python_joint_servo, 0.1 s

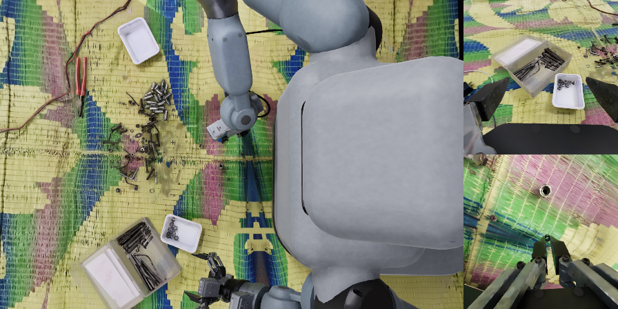R joints -11 52 -96 106 106 -16 51, 157 -144 39, 1 0 -100, 53 -85 1, 8. L joints 119 -65 -40 -120 -20 10 4, 292 282 223, 79 -14 -59, -18 -98 -1, 101. Camera 174 20 1358, 0 -6 -100, -100 0 0
right.servo_j([-0.193, 0.907, -1.681, 1.849, 1.853, -0.277, 0.893])
right.gripper.move(0.008)
left.servo_j([2.073, -1.139, -0.691, -2.099, -0.352, 0.182, 0.068])
left.gripper.move(0.101)

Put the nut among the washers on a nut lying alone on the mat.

right.servo_j([-0.231, 0.989, -1.645, 1.838, 1.898, -0.263, 0.960])
right.gripper.move(0.000)
